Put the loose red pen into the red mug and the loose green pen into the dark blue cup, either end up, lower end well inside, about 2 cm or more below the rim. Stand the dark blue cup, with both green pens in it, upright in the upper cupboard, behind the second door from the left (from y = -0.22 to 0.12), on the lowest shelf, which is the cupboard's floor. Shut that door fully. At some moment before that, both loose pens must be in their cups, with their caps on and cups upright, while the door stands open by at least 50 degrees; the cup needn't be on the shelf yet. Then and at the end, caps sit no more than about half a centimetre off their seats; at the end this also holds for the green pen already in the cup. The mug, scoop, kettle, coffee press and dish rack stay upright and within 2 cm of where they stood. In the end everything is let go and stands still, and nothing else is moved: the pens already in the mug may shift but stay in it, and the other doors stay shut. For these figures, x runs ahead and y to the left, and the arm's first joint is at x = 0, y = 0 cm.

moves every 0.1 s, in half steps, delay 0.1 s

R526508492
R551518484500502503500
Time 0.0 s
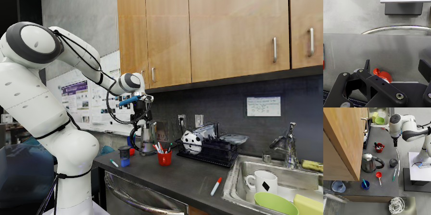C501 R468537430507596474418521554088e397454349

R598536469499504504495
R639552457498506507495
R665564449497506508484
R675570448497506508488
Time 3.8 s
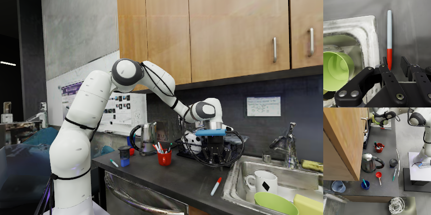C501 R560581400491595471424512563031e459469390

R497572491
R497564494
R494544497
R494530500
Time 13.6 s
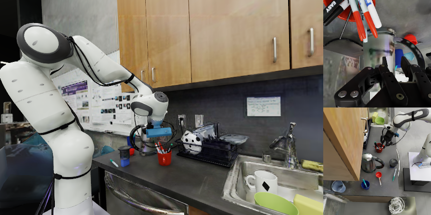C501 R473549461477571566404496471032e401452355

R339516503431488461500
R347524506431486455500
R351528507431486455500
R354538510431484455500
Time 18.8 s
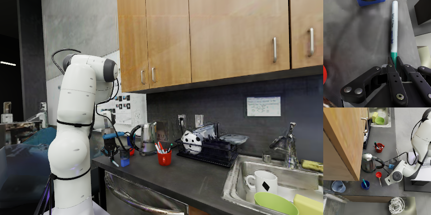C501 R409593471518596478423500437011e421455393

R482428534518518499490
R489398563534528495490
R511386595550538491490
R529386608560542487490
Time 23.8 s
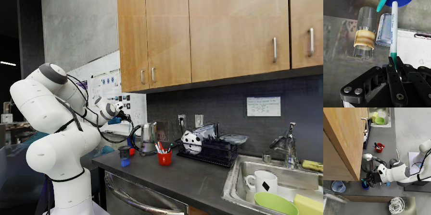C501 R426532542546553571413510548011e366471394

hold
hold
hold
R511492520511508500490
R521484541524516502490
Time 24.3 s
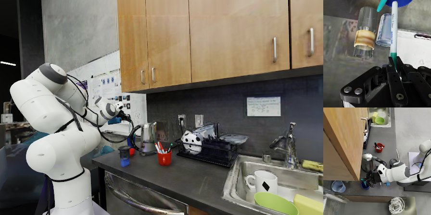C501 R426532542546554571413510548011e365472395

R525498551531520501490
R525516554534522498490
R515542536528516495490
R505556520520512495490
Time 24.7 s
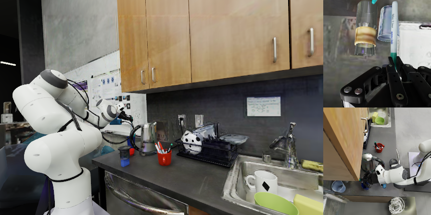C501 R429533547550548572417502556011e362478400

R498560507514506495490
R494556500511502495490
R494552497511500497490
R496552493510500499490
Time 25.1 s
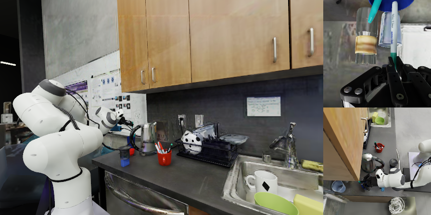C501 R429544549554544572419502559011e356489406

R497554491508500500490
R497556489508500500490
R496554490508500500490
R496550487510498499490
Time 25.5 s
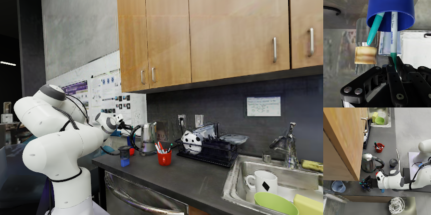C501 R429554548554544571420503560011e353494408

R497530491510498499490
R499510493510498499490
R499494496508498500521
R497486497510498502521
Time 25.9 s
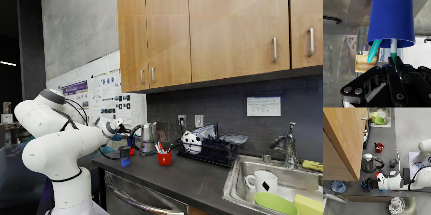C501 R429561547555543571420503560011e352499409

R497484497508498503521
R497486497508498503512
R497486497507498502500
R496486496507498502500
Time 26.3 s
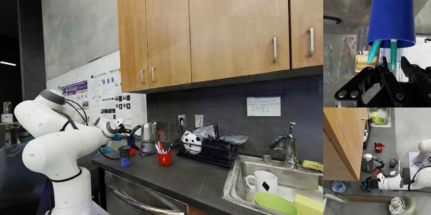C501 R429561547555543571420503560032e352499410

R496486496507498502500
R496486496507498502500
R496486496507498502500
R496486496507498502500
R497488494507498502500
R499490493
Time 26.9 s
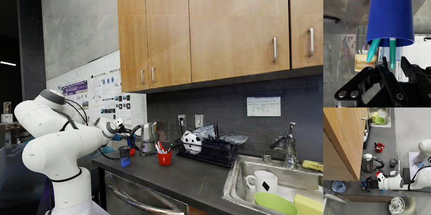C501 R428560548554542573420501559032e352499410

R497470483
R495446474
R505408451
R514382425
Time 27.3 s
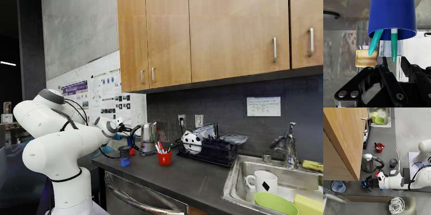C501 R429555547555539574420500560032e351498408

R529372403493496504500
R543376389489496505500
R553388385486494508500
R559400385484494510500
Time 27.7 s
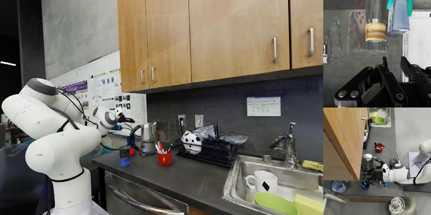C501 R435531537556534575420500560032e352486396

R560408389483492511500
R557414395484490510500
R554416400484490510500
R554416406484490507500
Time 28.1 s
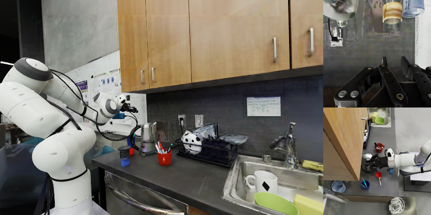C501 R446509521556535575420499560032e361471379

R552412410484488507506
R551406412487488504506
R550402413487488504506
R548400412489488503500
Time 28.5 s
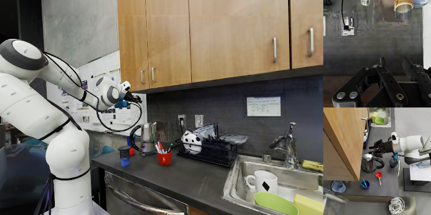C501 R456489506553537576418498558038e372462360

R545394412489488500500
R544384410490488498500
R543380406490488498505
R543378403490488498505
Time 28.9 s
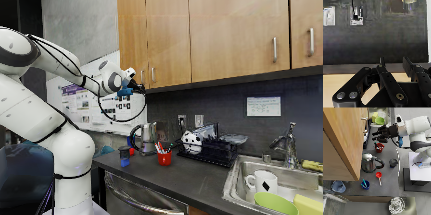C501 R465471493549538578416497554039e380461345

R543380406490488498500
R544384410490486498500
R541406441490488498500
R537426472490488498500
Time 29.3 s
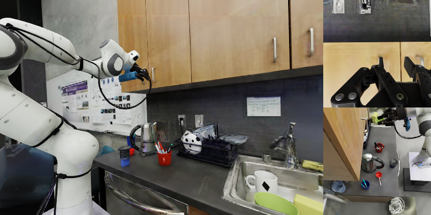C501 R473451477547538580414498551044e384463334

R524462499490492498500
R514488514490494498500
R507506519490494498500
R505512517490496498500
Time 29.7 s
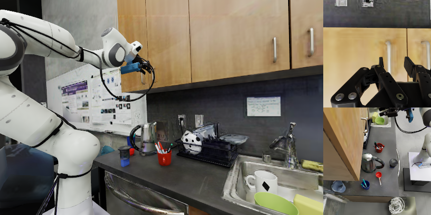C501 R477443474545538581413498549044e387463332

R504510513492496500500
R503508511492496500500
R501506510492496500500
R501506510492496500500
R501508510492496500500
R501508510492496500500
R501510510492496500500
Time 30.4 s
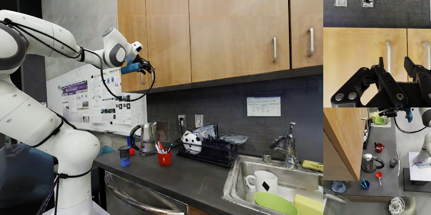C501 R477443474545538581413498549044e388463332

R501510510492496500500
R501510510492496500500
R501510510492496500500
R501510510492496500500
R503506509493496498500
R506502506494498500500
R504500504
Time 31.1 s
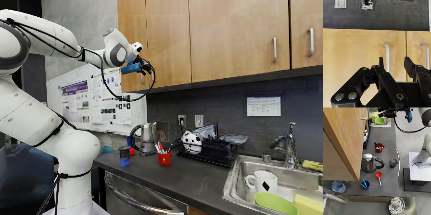C501 R477444475543540581412499548044e389462332

hold
hold
hold
hold
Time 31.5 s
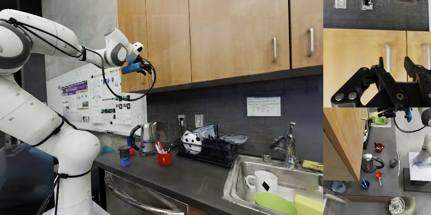C501 R477444476543541580412499548044e390462333

hold
hold
hold
R512502519
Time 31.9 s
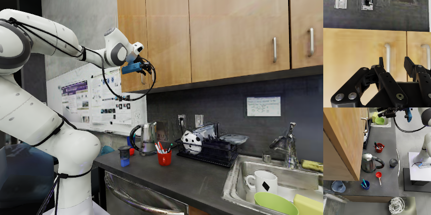C501 R477444476543541580412500548044e390461334

R523502539
R534502561500500500495
R544498577501500499495
R545494581503500497494
R545494579
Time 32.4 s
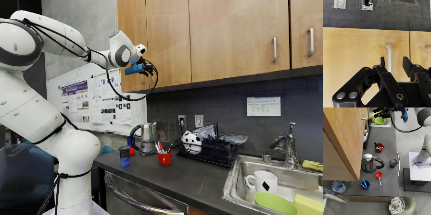C501 R481445482543543580412500547039e393458338

R530492557
R518488536
R508486517506500497463
R501486507506500497463
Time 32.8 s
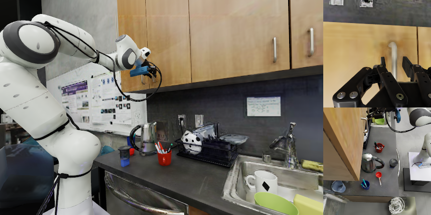C501 R486446490543543579412500547036e398455345

R500488503506500497465
R499490501506500497475
R500492503504500499485
R499492501504500499489
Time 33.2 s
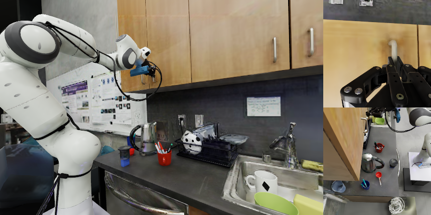C501 R486446490543543580412500547011e399455345

R499492501504500499489
R499492501504500499489
R499492501
R499492501
R499492501
R499492501
R492492489
R483492474504496499490
R470492440504492499490
R456492409504488499490
R447492373504484499490
R445492345503482500490
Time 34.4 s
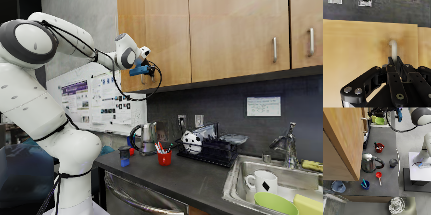C501 R484446486540542581410501544011e398457340

R451492328503482500490
R462492320504482501490
R478492319506482500490
R490492320506482500490
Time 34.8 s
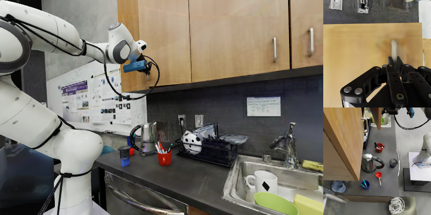C501 R477445467532543584406501535011e396466323

R507490326506482500490
R518490332506484500490
R532490338506484500490
R542490345506484497490
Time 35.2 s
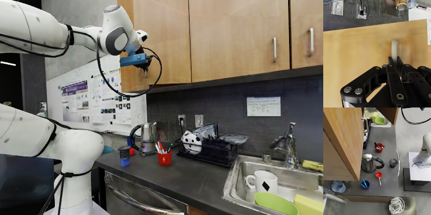C501 R477445443523543587403500526011e395478308

R552490358504486499490
R559492371501486499490
R553492399500488497490
R545492423499490499490
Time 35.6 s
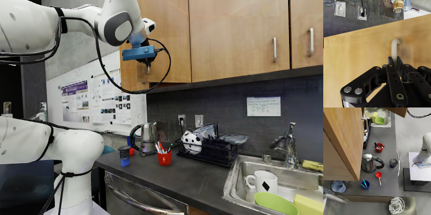C501 R483445423516540590402499517011e397487301

R529492455
R516492479
R509492492496500499520
R504492496496502499520
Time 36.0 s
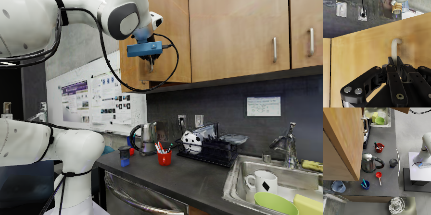C501 R488445416512540591401499514011e400490298

R504492496496502499520
R503498500496502499511
R500504503
R500506506
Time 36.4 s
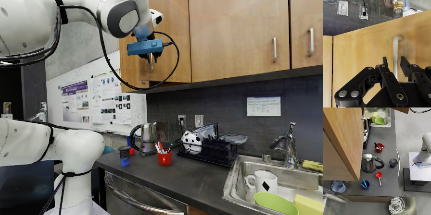C501 R488443415513539591401500514031e400490299

R499506504
R499506504
R499506504
R499506504
R499506504
R499506504
R497504503
R497502503
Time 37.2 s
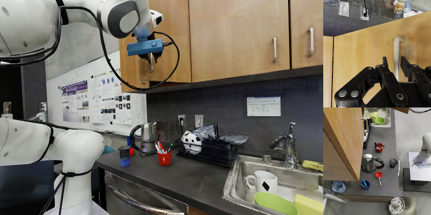C501 R489444415514540591401500515031e400489299

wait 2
R497500497
R497500497
R496502496
R497502497
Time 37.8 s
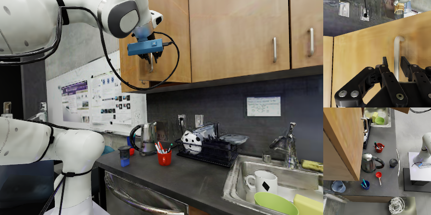C501 R489444416514541590401501515031e400489299

R497502497
R497502497
R496502499
R496502499
hold
R493502470
R490502443
R460518416497506500500
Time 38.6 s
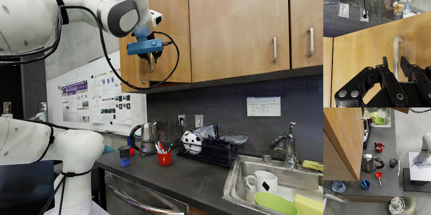C501 R488444415513541590401500515031e399489299

R434538397494516503500
R394566422490530504500
R361588457484542504500
R350612512480548502505
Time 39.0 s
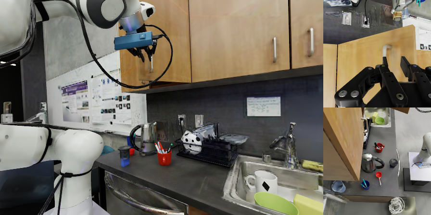C501 R479446403518545587402498521031e390496298

R358628551477550502505
R380636583480548502512e333590578
R396636603484544504508e363582577
R415632616490538504512
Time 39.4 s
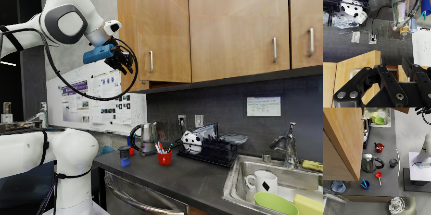C501 R457461410536557574410502543040e366507305

R431624625494534503505
R444620629497530500511
R452616632500528500507
R461614635501526499510
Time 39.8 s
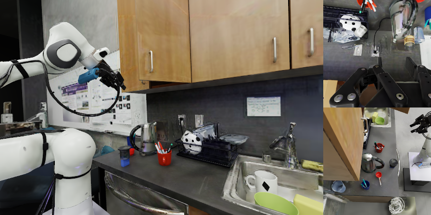C501 R443478430546563562418505557051e355512314

R471612637501526499505e474476542
R479610640501524499509e479450551
R482610645501520501505
R479614651503516503509
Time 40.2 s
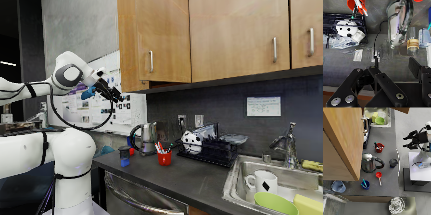C501 R434494449556563554426508567062e351510319

R482614654504516504505
R486612653506516503509
R489608655506518503505
R489608655507516502509
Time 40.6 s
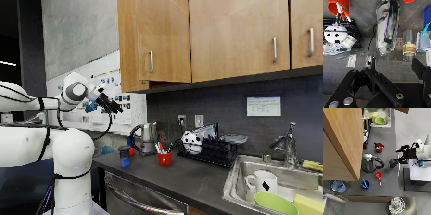C501 R427511471560562551430509571071e347502330

R490608657508516500505
R489610655511516500509
R489612653511516500505
R489614647513514499510e468524662
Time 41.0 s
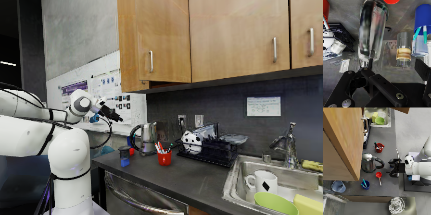C501 R421529492564560548435509576080e341498350

R491614643514514497506e470546656
R491618637517514495505
R492622633519514493500
R498624622520514492500
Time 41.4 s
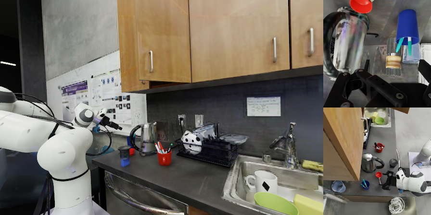C501 R413548512567557548439506579088e337503370

R504628613521514488500
R521612588519512485500
R537596567516510485500
R547556543513506487500e499584551
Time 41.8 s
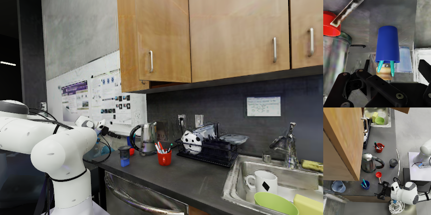C501 R406567527570553548442502582088e335516383

R550524526509504492500e502552537
R548500515507504496500
R544492511506504497500
R544492508506504500500
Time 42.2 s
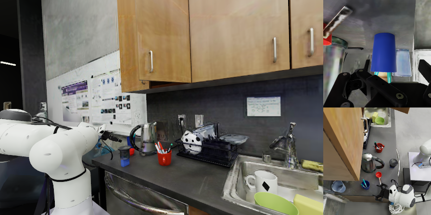C501 R407573530572549549443502582088e334524387

R545492506504504499500
R547492505504504499500
R547492505504504499500
R547492505504504499500
R547492505504504499500
R547492505504504499500
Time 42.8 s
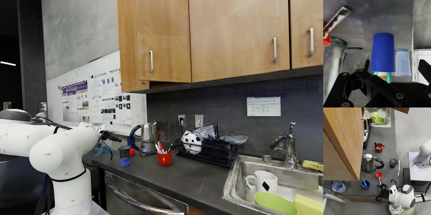C501 R407573530572549549443502582088e334524387

R544492505
R534492503
R518494499
R504496496
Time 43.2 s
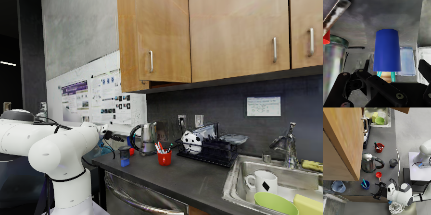C501 R412573532573548548445500583088e335525390

R496498493
R494500494
R493500493
R493500493
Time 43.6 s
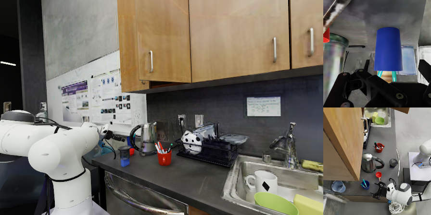C501 R413573532573547549445500583088e335525390

R493500493
R493500493
R493500493
R493500493
R493500493
R496500493
R500500494
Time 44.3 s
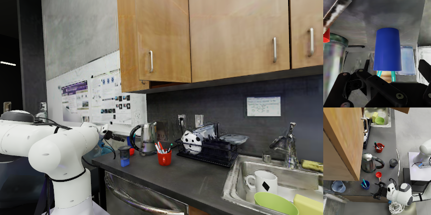C501 R412573532573547549444500583088e335525390

hold
hold
hold
hold
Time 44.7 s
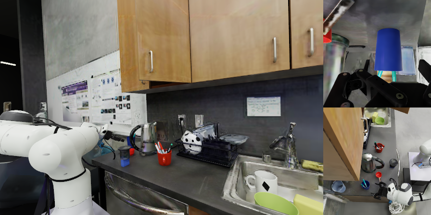C501 R413573531573547549444501583088e335525389

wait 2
R518504513
R535512522
R552518533
R563528542
R563536551
R556538555
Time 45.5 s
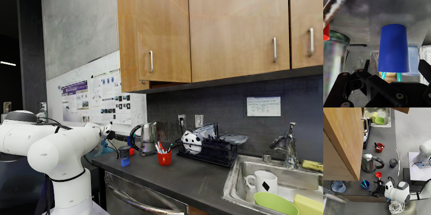C501 R420573533574546549445501583088e336526394

R547538555e533494574
R540534553e533494568
R523528541
R509520530
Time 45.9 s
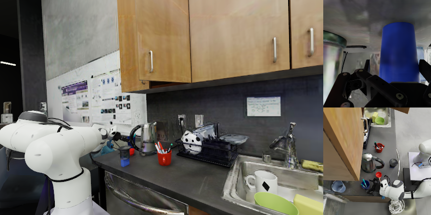C501 R429577538574546549445500584088e340527402

R497514523499498501460
R490510518499498501460
R490510515499498501460
R493510513499500501460
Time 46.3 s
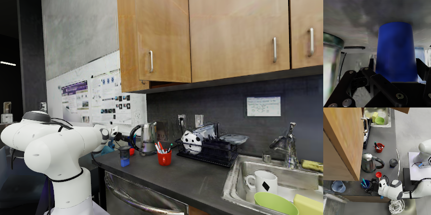C501 R430578540574546549445500583073e341527404

R496512513499500501460
R496512513499500501460
R496512513499500501460
R496512513
